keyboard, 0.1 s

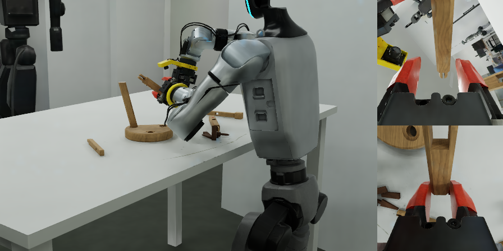R -30 269 1470, -25 96 -16, -40 5 91, 19. L -80 217 1418, -51 -10 85, -57 78 -25, 41. Camera 352, 0 23 97, 100 -1 0

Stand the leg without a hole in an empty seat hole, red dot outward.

R> d1 x19 L> f1 x1
